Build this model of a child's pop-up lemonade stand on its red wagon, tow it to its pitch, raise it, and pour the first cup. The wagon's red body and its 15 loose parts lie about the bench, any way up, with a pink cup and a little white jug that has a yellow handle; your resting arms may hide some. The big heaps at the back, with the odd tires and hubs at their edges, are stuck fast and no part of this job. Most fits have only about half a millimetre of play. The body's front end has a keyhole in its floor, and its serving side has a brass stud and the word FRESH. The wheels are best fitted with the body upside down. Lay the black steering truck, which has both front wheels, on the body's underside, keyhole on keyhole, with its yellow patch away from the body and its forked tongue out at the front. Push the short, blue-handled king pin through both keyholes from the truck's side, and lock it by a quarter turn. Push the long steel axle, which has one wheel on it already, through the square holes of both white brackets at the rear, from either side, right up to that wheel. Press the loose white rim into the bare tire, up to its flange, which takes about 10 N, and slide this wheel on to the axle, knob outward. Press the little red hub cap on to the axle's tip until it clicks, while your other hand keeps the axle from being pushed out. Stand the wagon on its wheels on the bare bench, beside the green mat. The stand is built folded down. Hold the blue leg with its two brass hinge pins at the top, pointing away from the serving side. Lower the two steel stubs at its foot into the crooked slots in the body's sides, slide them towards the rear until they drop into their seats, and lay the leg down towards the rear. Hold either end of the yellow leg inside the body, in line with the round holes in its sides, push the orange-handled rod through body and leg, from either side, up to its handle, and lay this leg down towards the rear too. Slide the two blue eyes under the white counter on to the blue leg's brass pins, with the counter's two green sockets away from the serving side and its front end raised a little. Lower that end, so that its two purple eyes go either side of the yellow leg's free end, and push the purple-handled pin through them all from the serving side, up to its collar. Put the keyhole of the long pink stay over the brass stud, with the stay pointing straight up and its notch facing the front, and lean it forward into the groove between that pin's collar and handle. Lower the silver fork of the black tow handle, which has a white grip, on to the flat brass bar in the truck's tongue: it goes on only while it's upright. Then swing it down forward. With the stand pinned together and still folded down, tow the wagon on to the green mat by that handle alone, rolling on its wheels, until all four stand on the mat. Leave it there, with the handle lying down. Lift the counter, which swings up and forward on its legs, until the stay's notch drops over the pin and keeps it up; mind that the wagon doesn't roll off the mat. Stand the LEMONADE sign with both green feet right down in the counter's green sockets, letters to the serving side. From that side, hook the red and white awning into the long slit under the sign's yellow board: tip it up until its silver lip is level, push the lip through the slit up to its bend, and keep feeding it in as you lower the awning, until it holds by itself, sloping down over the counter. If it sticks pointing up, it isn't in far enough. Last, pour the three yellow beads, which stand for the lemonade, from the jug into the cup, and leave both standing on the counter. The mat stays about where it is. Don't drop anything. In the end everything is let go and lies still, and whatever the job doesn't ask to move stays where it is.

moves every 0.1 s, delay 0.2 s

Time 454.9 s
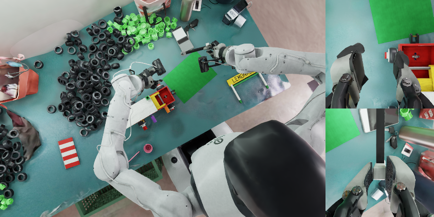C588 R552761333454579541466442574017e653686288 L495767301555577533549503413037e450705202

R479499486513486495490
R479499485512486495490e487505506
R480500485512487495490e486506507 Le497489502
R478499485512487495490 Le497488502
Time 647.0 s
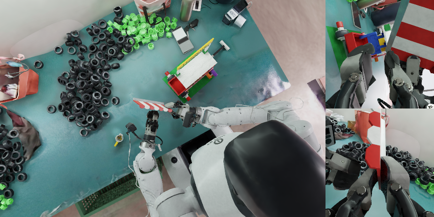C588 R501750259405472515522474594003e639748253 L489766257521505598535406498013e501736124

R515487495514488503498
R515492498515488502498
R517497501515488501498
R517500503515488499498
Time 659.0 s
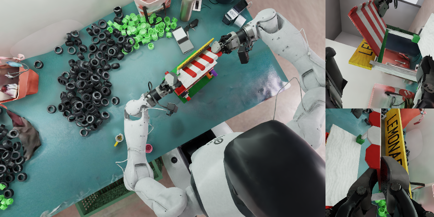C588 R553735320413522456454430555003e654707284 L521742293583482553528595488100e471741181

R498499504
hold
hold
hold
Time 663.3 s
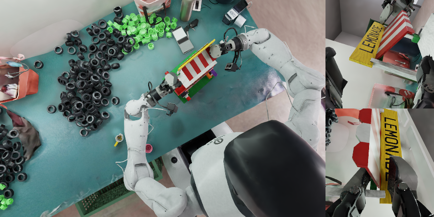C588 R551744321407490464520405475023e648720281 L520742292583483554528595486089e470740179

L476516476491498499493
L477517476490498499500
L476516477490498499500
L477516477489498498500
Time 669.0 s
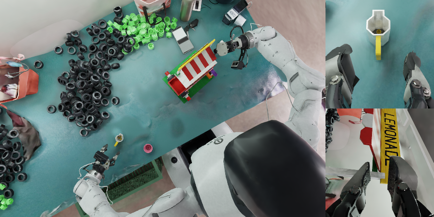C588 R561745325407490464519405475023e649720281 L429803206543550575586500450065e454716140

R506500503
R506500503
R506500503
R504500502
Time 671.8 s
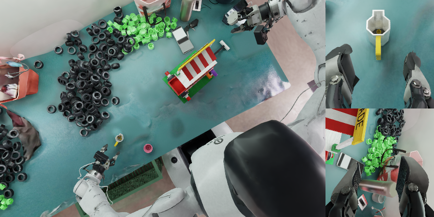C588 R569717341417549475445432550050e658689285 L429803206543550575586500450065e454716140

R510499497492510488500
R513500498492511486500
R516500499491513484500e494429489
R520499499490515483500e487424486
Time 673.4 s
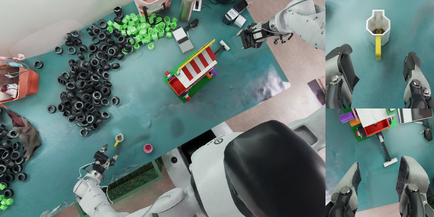C588 R585735330447585494472490596050e638635273 L429803206543550575586500450065e454716140

R511525486497509493500e477492500
R511525486497511493500
R512525485496509492500
R507515491497504495500
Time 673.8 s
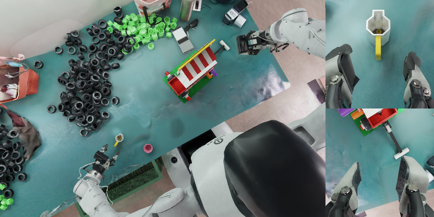C588 R589745326455589498486495599050e631632272 L429803206543550575586500450065e454716140

R506512493498504496500
R506513494499505496500
R506513492499504496500
R505511493499504497500
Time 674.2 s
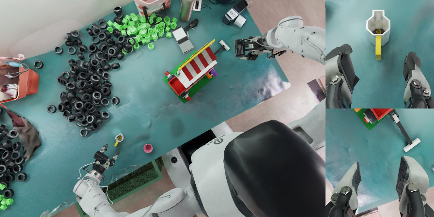C588 R591750323460592499494498600050e627631273 L429803206543550575586500450065e454716140

R504509494499503498500
R504508495499503498500
R504508496499503498500
R504508496499502498500
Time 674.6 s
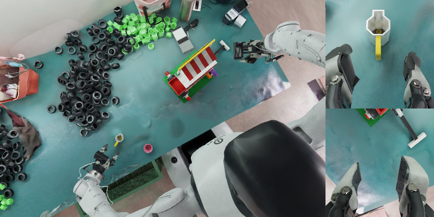C588 R592753321462593500499499600050e625631273 L429803206543550575586500450065e454716140

R504508496499502497500
R504505497
R502503497
R502502499
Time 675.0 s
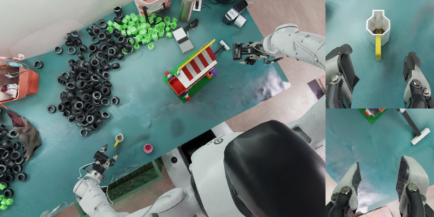C588 R593756320465594501501500600050e624632274 L429803206543550575586500450065e454716140

R502501499
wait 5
L506507512499499500500
L510513521
L513512523
L507507516500500500500
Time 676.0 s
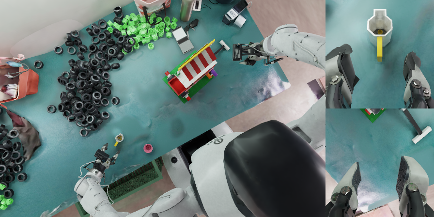C588 R593756320465594500502500600050e623632274 L431806210543551575587500451065e454717140

L506506512
L505505512
L506505512e498501506
L504504509e497499505
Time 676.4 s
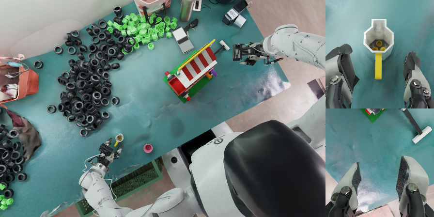C588 R593756320465594500502500600050e623632274 L434809216542551575587500451065e455720142

L504505505
L502503505
L501502503
L501502504
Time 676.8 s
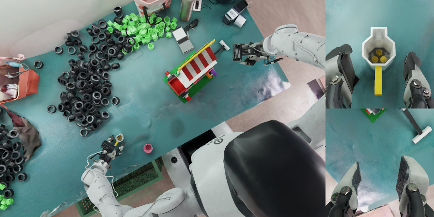C588 R593756320465594500502500600050e623632274 L436811219543551575587500451065e455721144

L502503505
L502503505
L500502502500500500460
L499501501500500500460
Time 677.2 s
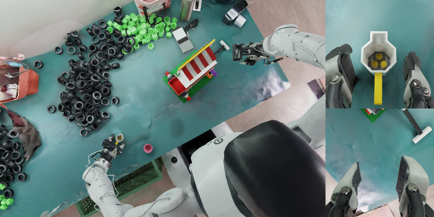C588 R593756320465594500502500600050e623632274 L437812221543551575587500451065e456722145

L499500500499500500460e497496501
L499500500499500500460e497496500
L500500499500500501460
L500500499500500500460
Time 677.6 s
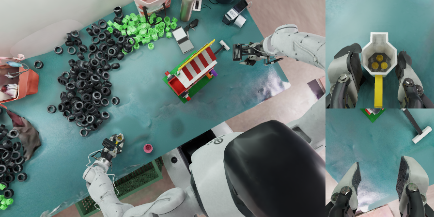C588 R593756320465594500502500600050e623632274 L436812221543551575587499451043e455722145

hold
hold
hold
hold
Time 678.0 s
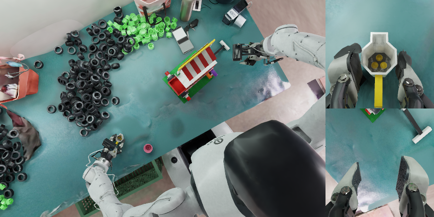C588 R593756320465594500502500600050e623632274 L437812221543551575587499451043e455722145

hold
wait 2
L499483502500501501490
L499466504499502501490
L497472518498510502490
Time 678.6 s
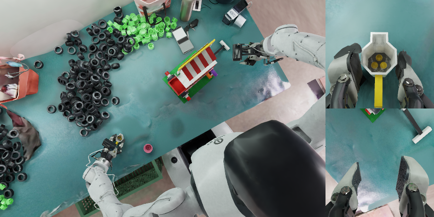C588 R593756320465594500502500600050e623632274 L436811221543551575587499451043e455721146

L497490529496516503490
L494494527499509502490
L492494527499509503490
L493498528496515504490e489501547
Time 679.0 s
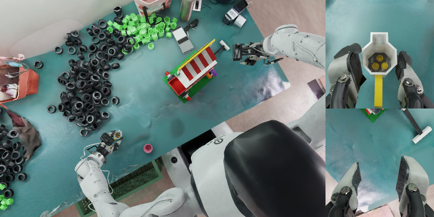C588 R593756320465594500502500600050e623632274 L435803229551556565579500438043e450717151

L498493528498516505490e489495544
L502494515497517506490
L508497503496517506490
L511496503497517506490
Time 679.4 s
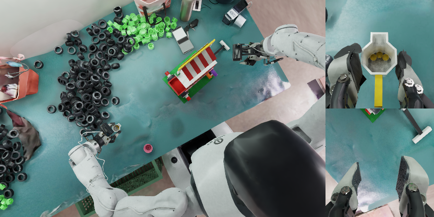C588 R593756320465594500502500600050e623632274 L435803235560564548562500421043e447716164

L513496500498518505490
L512496500498518505490
L513496501498517506490
L514495502499517506490e493486508
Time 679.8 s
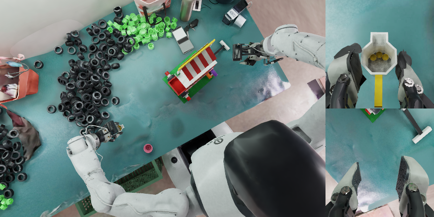C588 R593756320465594500502500600050e623632274 L438803234563571531543501410043e445713169

L513496499499518506490e493485508
L511497497498518507490
L513496499499518506490
L513496500500518506490
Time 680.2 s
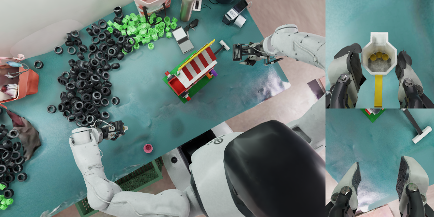C588 R593756320465594500502500600050e623632274 L444802233561578511516501401043e443709172

L513496500501518506490
L513496499501518506490
L513497499501517506490
L513497499502517506490
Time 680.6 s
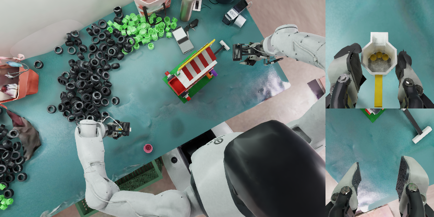C588 R593756320465594500502500600050e623632274 L449801232554584495489501401043e442705174

L513497499502518506490e496487504
L513497498502518506490e496486505
L512496498502518507490
L512496498503518506490
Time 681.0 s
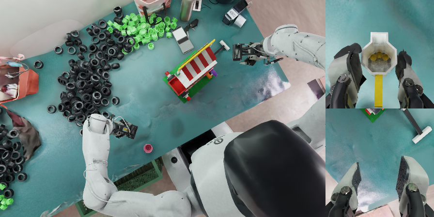C588 R593756320465594500502500600050e623632274 L453801231543589485465501407043e441702175

L514496498504518505490
L514497497504518505490
L519497488504518505490
L522497479504518505490
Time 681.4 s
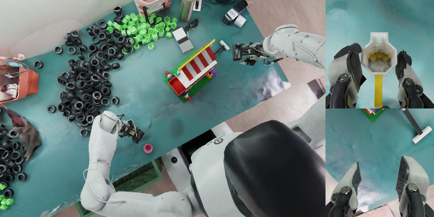C588 R593756320465594500502500600050e623632274 L457800229529594480441501419043e440698174

L524498473504518505490
L524498473504516504490
L518498482502510501490e498488493
L515499484502509501490e498488497
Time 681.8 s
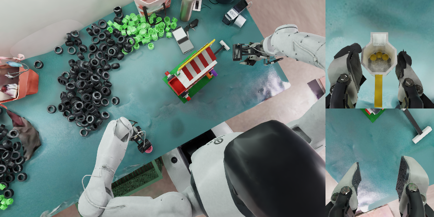C588 R593756320465594500502500600050e623632274 L465799220516597481423501436043e439695169

L511498486503510503490
L514498485502509502490
L511499488502507501490
L507499493501504500490
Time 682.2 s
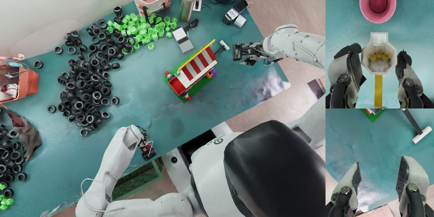C588 R593756320465594500502500600050e623632274 L470799214511598483416500446043e438692166

L504503496e499493507
L503507498500502500490e498493511
L500507498500503501490
L501506498
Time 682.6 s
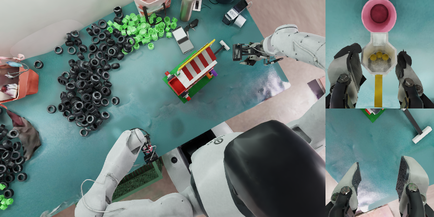C588 R593756320465594500502500600050e623632274 L472800212511598483413501450043e438690166

L502506498500501501490
L502507497
L502506497500501500490e499495509
L501503498e499494508
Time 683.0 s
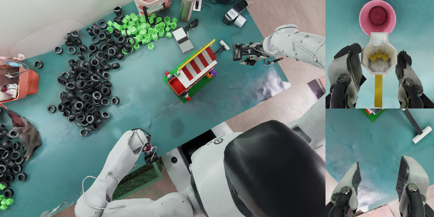C588 R593756320465594500502500600050e623632274 L473803211509598484413500451043e438690168

hold
hold
hold
hold
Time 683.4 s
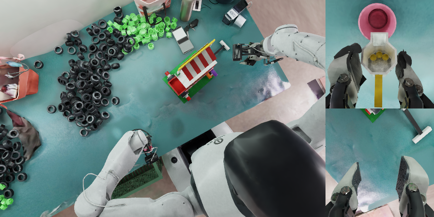C588 R593756320465594500502500600050e623632274 L473804211509598484412500452043e438689169

L500502504504501502490
L500503507509501505490
L503501501512500507490
L504498496515500507490
L506497494516500507490e502495477
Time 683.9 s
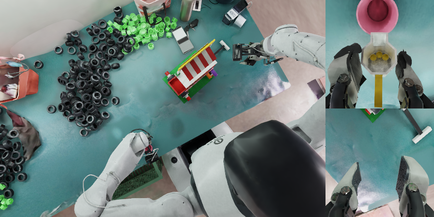C588 R593756320465594500502500600050e623632274 L472804213501600496412499453043e438689166

L506498492515500508490e502496482
L506498493514501507490
L505498493513500506490
L505499491512499506490
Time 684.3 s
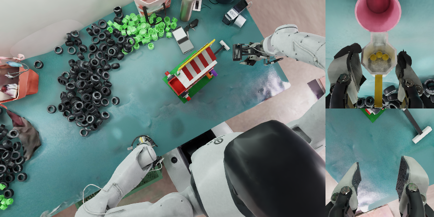C588 R593756320465594500502500600050e623632274 L472803213489597521412500453043e439689157

L505499492511500506490
L505500491509500505490e501503500
L505500493509500505490e500504503
L505499495508501504490
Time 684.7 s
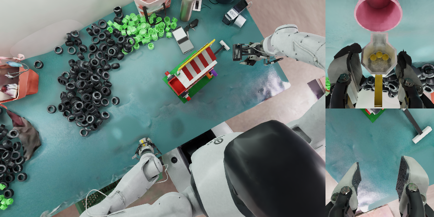C588 R593756320465594500502500600050e623632274 L473802212480590538412500452043e440690153

L505500494507500503490
L503500495507500503490
L503501495506500503490e499507508
L502500496505500503490e499507511
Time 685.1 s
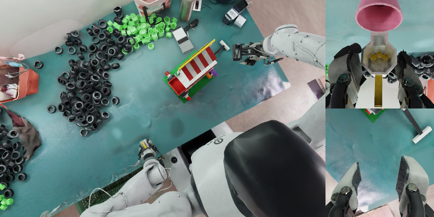C588 R593756320465594500502500600050e623632274 L474802211475583549412501453043e440693153

L502500497505500503490
L501500498506500503490
L503501496506500503490
L502501496506500503490
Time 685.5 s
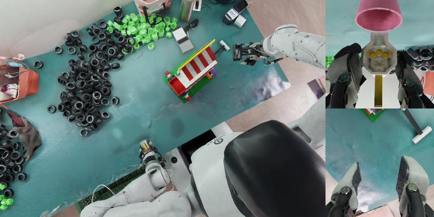C588 R593756320465594500502500600050e623632274 L474801210471577556412501453043e440696156

L502501496505500503490e501510508
L501501497504500503490e501509510
L503500498504501502490
L502500498504500502490
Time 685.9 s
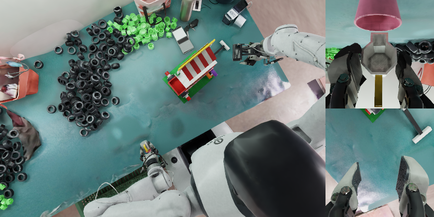C588 R593756320465594500502500600050e623632274 L474801209467571563412501453043e441700157

L501501497503500502490
L501501499
hold
hold
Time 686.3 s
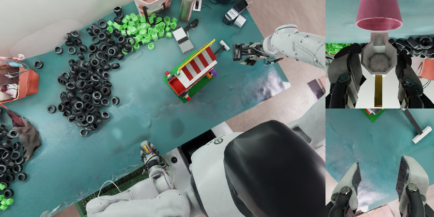C588 R593756320465594500502500600050e623632274 L475801209466567566412500453043e441702158

hold
hold
hold
hold
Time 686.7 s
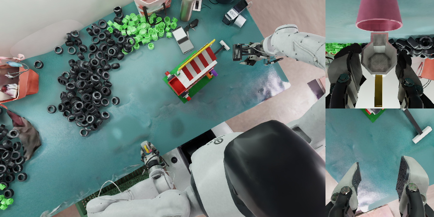C588 R593756320465594500502500600050e623632274 L475801209466567566412501453043e441701157

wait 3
L502484502501499499490
L505468505502498497490
L513472515505494492490
L518482524507491488490
L515490520505495491490
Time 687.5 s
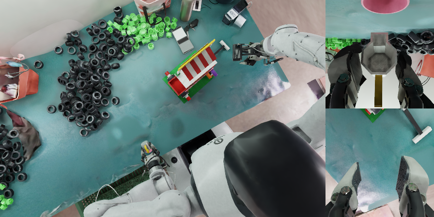C588 R593756320465594500502500600050e623632274 L477793211466567566414506449043e441699155

L514491516505495491490
L516491518506491488490
L517490520508490486490
L515492517508491485490
